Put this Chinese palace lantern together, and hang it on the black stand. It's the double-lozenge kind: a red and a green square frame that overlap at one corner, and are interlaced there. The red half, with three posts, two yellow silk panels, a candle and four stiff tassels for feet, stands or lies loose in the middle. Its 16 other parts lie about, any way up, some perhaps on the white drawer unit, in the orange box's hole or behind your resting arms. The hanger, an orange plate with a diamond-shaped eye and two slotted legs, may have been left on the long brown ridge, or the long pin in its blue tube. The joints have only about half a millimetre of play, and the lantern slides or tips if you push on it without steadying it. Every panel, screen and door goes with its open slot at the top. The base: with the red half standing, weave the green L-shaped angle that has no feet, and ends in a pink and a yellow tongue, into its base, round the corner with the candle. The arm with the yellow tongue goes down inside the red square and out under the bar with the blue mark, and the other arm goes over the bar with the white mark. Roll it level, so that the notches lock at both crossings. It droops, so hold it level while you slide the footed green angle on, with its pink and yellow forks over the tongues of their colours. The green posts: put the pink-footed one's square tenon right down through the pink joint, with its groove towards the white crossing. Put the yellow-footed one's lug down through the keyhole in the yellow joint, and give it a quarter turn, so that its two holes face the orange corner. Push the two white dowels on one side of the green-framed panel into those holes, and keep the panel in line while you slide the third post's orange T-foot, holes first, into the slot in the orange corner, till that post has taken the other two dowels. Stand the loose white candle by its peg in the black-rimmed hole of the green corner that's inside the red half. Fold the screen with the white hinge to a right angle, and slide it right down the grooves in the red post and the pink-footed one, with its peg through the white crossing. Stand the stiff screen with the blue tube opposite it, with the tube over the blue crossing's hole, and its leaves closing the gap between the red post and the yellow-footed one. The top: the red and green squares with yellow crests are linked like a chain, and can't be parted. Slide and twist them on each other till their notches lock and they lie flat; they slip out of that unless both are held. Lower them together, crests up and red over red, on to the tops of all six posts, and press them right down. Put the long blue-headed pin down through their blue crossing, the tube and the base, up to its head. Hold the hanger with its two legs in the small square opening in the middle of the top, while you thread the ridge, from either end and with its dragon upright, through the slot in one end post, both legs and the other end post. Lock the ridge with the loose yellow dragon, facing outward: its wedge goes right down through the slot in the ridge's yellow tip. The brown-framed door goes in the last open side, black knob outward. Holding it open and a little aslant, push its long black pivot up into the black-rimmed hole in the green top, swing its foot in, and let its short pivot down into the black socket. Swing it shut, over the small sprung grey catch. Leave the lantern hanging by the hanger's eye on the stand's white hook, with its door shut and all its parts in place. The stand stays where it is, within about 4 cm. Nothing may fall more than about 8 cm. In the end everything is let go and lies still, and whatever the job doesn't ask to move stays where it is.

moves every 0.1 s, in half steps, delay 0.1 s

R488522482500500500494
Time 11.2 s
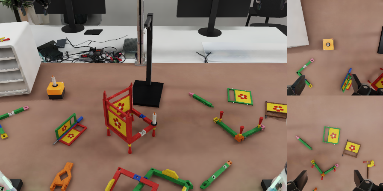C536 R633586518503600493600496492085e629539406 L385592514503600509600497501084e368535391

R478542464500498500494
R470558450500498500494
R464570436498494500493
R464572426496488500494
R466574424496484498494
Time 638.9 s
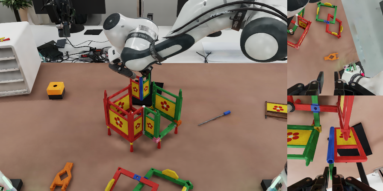C536 R502649489533584544422499562006e576557397 L435583443509590456476459412020e365533377

R506508478492504504494 L538508420514464536500
R506506480494504504494 L536524416516464532500
R508506480494502504494 L536538416516464528500
R508504482 L528540436516472520500
R508502486 L526548440516472516500
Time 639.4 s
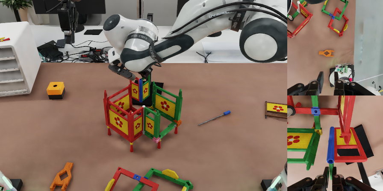C536 R502651488533585542422499563006e576557397 L443583427497593464505464407020e364533371

R508498488 L528554440518472516500
R506496492 L528554442516472514500
R504496494 L530560438518474512505
R500498496 L530564438518472512505
L530568438520472512500
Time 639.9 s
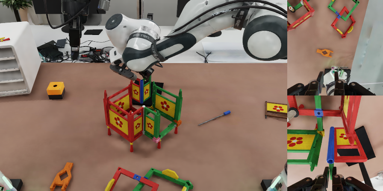C536 R503650487532586540423499563006e577556397 L449590415492596472524474406023e362534365

L530574438520472510500
L530578438520472508500
L528578440518472506500
R498500504 L526582444518472504500
R498500504 L528582444516474502500
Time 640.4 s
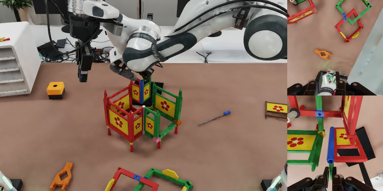C536 R503650486532586540422499563006e577555397 L455602403488597481541487410025e361534360

R500500504 L528584444516474502500
R500500504 L528586444514474500500
R500500504 L528588444514472498500
R500500504 L528588446512472496500
R500500504 L526590446510472496500
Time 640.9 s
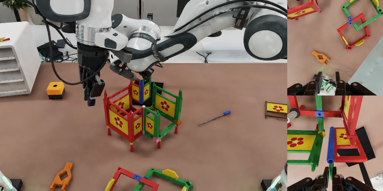C536 R503650486532586540422499563006e577555397 L460616394487599491554499416025e361535356

R498500504 L524590446510472494500
R498500504 L526590446508472494500
L526592446506472492500
L526594448506472492500
L526596452504472492500
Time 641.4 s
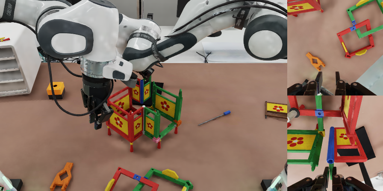C536 R503650486532586540423499563006e577555397 L464631386488599499565507424025e362536354

L526602454502472492500
L528604458502472490500
L528606460500472490500
R498500502 L524608466500470490500
R496498502 L522608470498470490500
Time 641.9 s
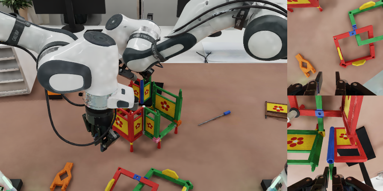C536 R503651486532586540423499563006e577555397 L467648379492600506575510435025e365536353

R498498502 L520604476498472492500
L516580482496478494500
L514570488496480494500
L512560496498480494500
L510556500500482494500
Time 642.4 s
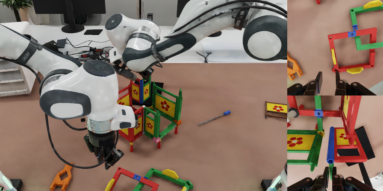C536 R502650486532586541423499563006e577556397 L469662375496600506583507445025e371535356

L508552500502484494500
L508546500500486494500
L508540500500488496500
L506536502500490496500
L506534502500490496500
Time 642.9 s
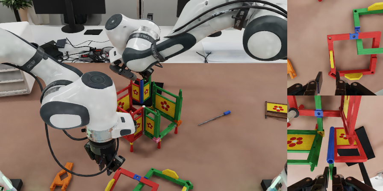C536 R502650486532586541423499563006e577556397 L470669375498600508587506452025e375535359

L506534500498490496500
L506534500498490496500
L506528500498492496500
L506522500498494498500
L506516500
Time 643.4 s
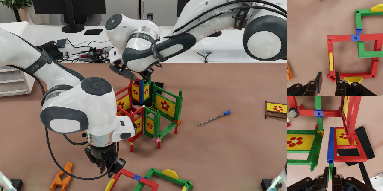C536 R502650486532586541423499563006e577556397 L470672375499600509589505455025e377535361

L506514500
L506512500
L506512498
L504510498
L502510498
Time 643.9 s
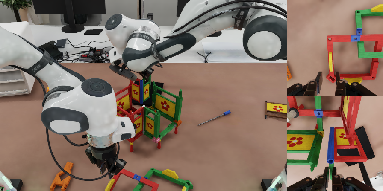C536 R502650486532586541423499563006e577556397 L471673375499600509590505456025e378535362

L500506500
hold
hold
hold
hold
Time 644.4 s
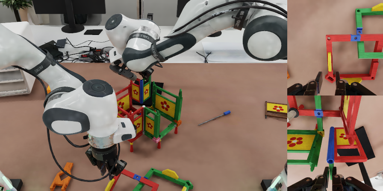C536 R503650486532586541423499563006e577556397 L471674374499600507590504456025e380535364

hold
hold
hold
hold
hold
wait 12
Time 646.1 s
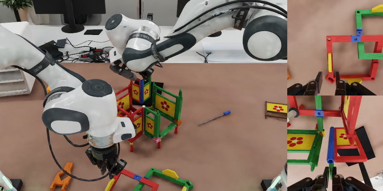C536 R503650486532586541422499563006e577556397 L471674375499600508590504456025e379535363

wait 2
R500504498500502500494
R502508496498504500494
R502512494
R502516492498506500494
R500520492498506502494
R500522490496508502494
R500522488496508502494
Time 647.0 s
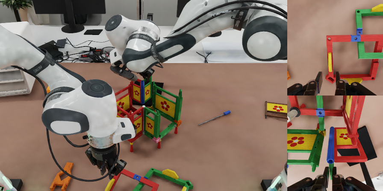C536 R504651486533585540423500564006e577556397 L471674375499600508590504456025e379535363

R500524486496510504494
R498524484496512504494
R498524482496512506494
R496522478496510506494
R496518474496510506494
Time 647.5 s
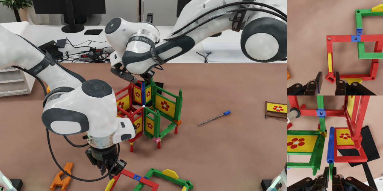C536 R504654486535585539424501565006e576557397 L471674375499600508590504456025e379535363

R496516470496508506494
R496514466496508506494
R498514462496508506494
R500514460496508504494
R504512460494506504494
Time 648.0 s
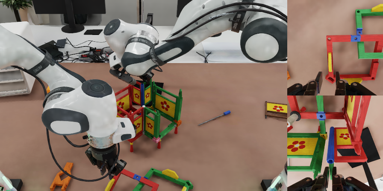C536 R504654484535585539425500566006e576557397 L471674375499600508590504456025e379535363

R504512458494506504494
R506510464496506506494
R506508468496508506494
R508506472496508506494
R508504474496506506494
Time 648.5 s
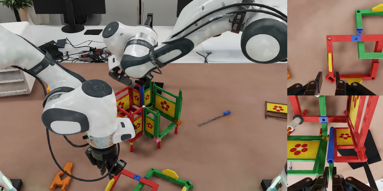C536 R503655482535585539425501566006e576557396 L471674375499600508590504456025e379535363

R508504476496506506494
R508504476496506506494
R506502478496506506494
R502502484496504504494
R500500490
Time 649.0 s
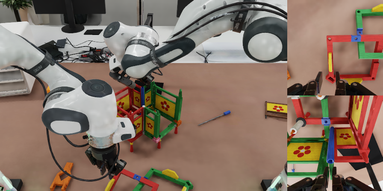C536 R504656479535586537426501568006e576556395 L471674375499600508590504456025e379535363

hold
R496502502
R496504504
R496504504
R496504504
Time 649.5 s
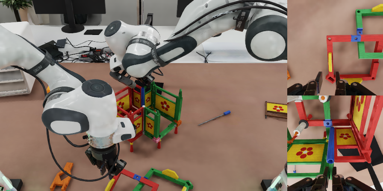C536 R504656478535587536427501568006e577555395 L471674375499600508590504456025e379535363

R498502504
R498502504
R498502504
R498502504
R498502504
R498502504
R498502504
R498502504
R498502504
R498502504
R498500504
R498498504
R498498504
R496498502
R496498502
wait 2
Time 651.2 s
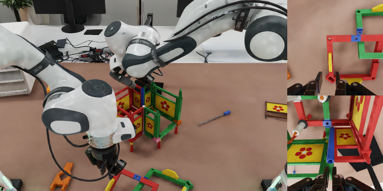C536 R504656479534587536427501568006e577555395 L471674375499600508590504456025e379535363

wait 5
R502498496
R504498494
R504500490
R504500488
R504500484500500502494
R504500482
R506500480
R508498480
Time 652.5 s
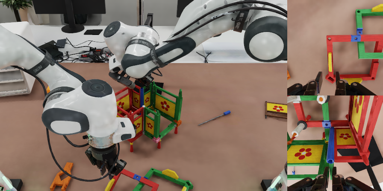C536 R503656478534587536427501568006e577556395 L471674375499600508590504456025e379535363

R508498478
R508498474
R508500472
R510498470
R512498468
R512498468
R512498468
R514498470
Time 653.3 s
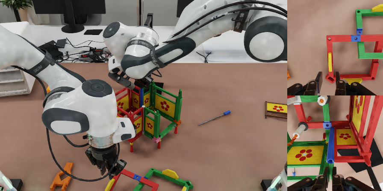C536 R503656477534587536427500568006e577555395 L471674375499600508590504456025e379535363

R514496472
R514498476
R514498484
R512500496
R510502506
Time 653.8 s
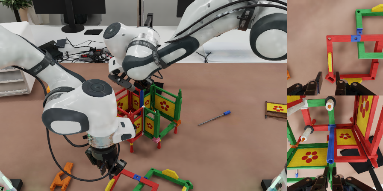C536 R504656473533587536427500568006e578553393 L471674375499600508590504456025e379535363

R506504510
R504504512
R502504510
R502502508
R500502508
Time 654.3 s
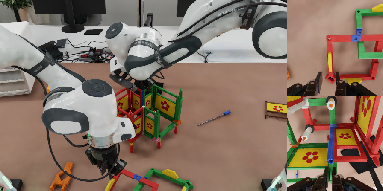C536 R505656473533587536427500568006e579553393 L471674375499600508590504456025e379535363

R500502508
R500502506
R498502506
R498502506
R498502506
R498502506
R498502504
R498500504
R496498504
R496498504
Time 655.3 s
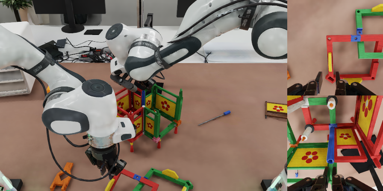C536 R505656473534587536427500568006e579553393 L471674375499600508590504456025e379535363

R496496502
R496496502
R496496502
R498496500
R498498496
R498498494
R498500494
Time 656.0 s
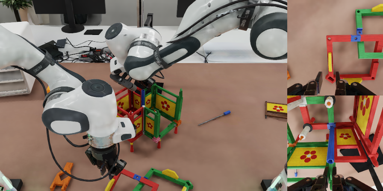C536 R505656475534587537427500568006e579553394 L471674375499600508590504456025e379535363

R498500494
R498500494
R498500494
R498500494
R500500496
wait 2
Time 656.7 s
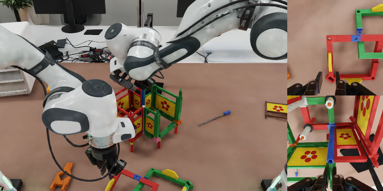C536 R505656474534587537427500568006e579553393 L471674375499600508590504456025e379535363

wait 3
R498500496
R498500496
R496502494500498502494
R496502494
R498502496
hold
R500504498
R500504498
R500504498
R500504498
R500504498
R500504498
R500504498
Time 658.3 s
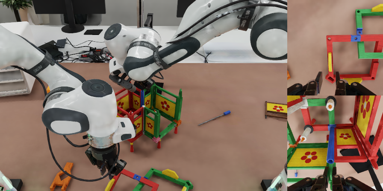C536 R504656473533587537426500568006e579553393 L471674375499600508590504456025e379535363

hold
hold
hold
hold
R502500500500500500514
R502500500500500500512
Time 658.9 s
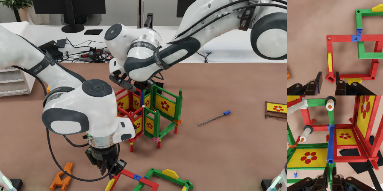C536 R504656473533587537426499567006e579553393 L471674375499600508590504456025e379535363

R502500500500500500512
hold
R504496500
R502496500
R502494500
R502496500
R504496500
R504498500
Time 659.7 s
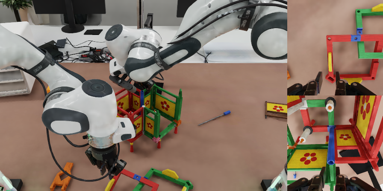C536 R504657473532587537426499567018e579553393 L471674375499600508590504456025e379535363

R504498500
hold
hold
hold
hold
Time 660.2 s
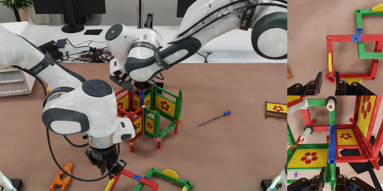C536 R504657473533587537426499567018e579553393 L471674375499600508590504456025e379535363

hold
R490476490
R480452480
R470430472
R462416468
R466396460494496504500
R472382452488494506500
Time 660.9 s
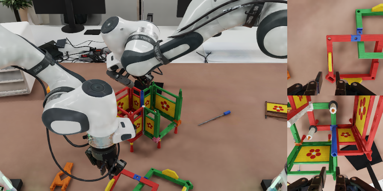C536 R502647469533587537426499567018e581551391 L471674375499600508590504456025e379535363

R488382432478490512500
R500386412470484516500
R513412402468484516500
R523438398470484516500
R531464398472484514500
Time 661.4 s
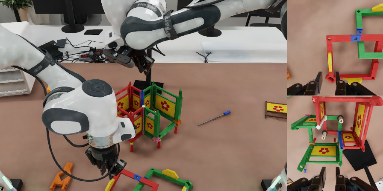C536 R500625457525592529423501564018e591544387 L471674375499600508590504456025e379535363

R524488424480488510500
R526498424480488510500
R524504418480486510500
R524504408478486514500
R516504426482488512500
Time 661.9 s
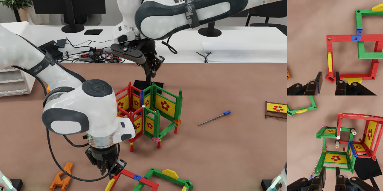C536 R506621442519596520420504559018e603538384 L471674375499600508590504456025e379535363

R520506424482488514504
R522510420482488514500
R524516410480486516500
R518514428484488514500
R520518426484488514500
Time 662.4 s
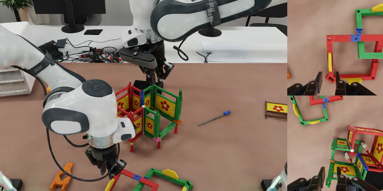C536 R511622428514598512417505555023e613535381 L471674375499600508590504456025e379535363

R522522422484488514500
R524526412482488516500
R518520430484490514500
R520524430484490514500
R520528426484490514500
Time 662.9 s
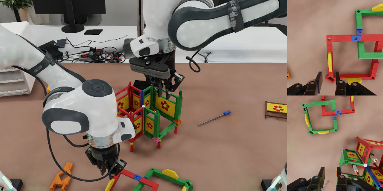C536 R517626415509599505414505551023e623533379 L471674375499600508590504456025e379535363

R522536418482490516500
R514528434486490514500
R516530434486492514500e544500480
R518534432488492512500e542500480
R520542426488492512500
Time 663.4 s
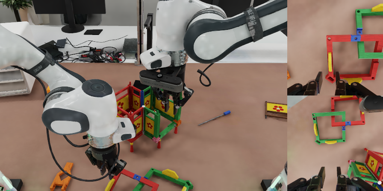C536 R522632403505600498412506547023e631533378 L471674375499600508590504456025e379535363

R514532448490494512500
R516538450492496510500
R516540448494498510500
R518550438496498508500
R510536448496500508500
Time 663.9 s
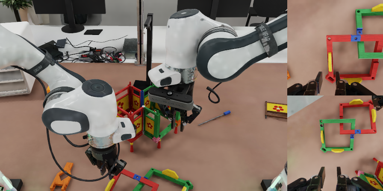C536 R527641393504600495411506544023e635533376 L471674375499600508590504456025e379535363

R510542448496502508500
R508546446496502508500
R510558442496502508500
R506544452496502508500
R504550454496504508500
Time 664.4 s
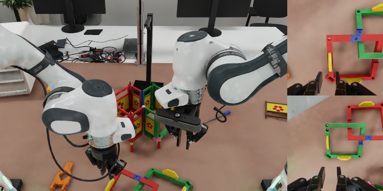C536 R531651384503600495410505543023e636533374 L471674375499600508590504456025e379535363

R502556456496504508500
R500564456496504506500
R498556464496504504500
R492556470496504504500
R484552478496504504500
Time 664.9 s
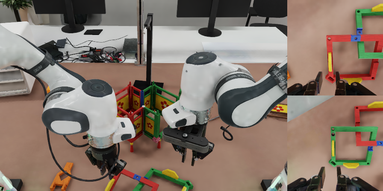C536 R535661377502600495410504543023e635533374 L471674375499600508590504456025e379535363

R482548480496504504500
R480544482
R480538484
R480532484
R480528486
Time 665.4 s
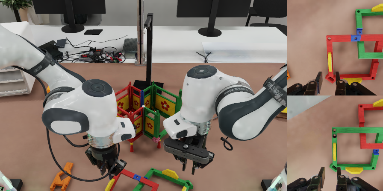C536 R536669375502600495410504543023e631533374 L471674375499600508590504456025e379535363

R480526486
R482524486
R482524486
R482518488
R480514488
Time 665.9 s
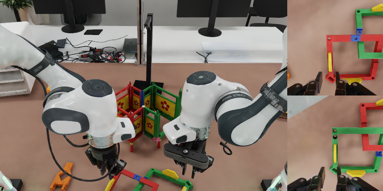C536 R536673374502600495410504543023e627533374 L471674375499600508590504456025e379535363

R480508490
R480506490
R480506490
R480506490
R482506492
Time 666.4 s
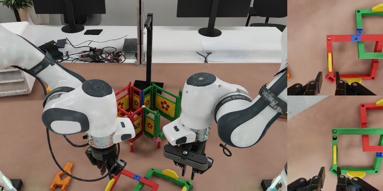C536 R535673374501600494410503544023e626533374 L471674375499600508590504456025e379535363

R488504496
R490502498
R492498500
R492496500
R494496500
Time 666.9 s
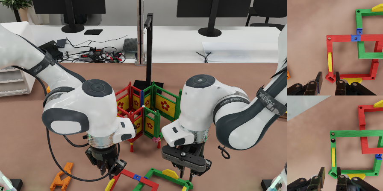C536 R534675373500600493411503545023e624533374 L471674375499600508590504456025e379535363

hold
hold
hold
R504500500
hold
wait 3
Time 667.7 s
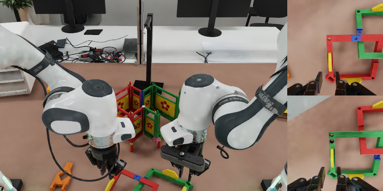C536 R533674373500600493411503545023e624533374 L471674375499600508590504456025e379535364

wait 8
R500518500 L500520502
R500538498 L498540502
R500558498 L498560504
R498568496 L496572504
R500562496 L496562498
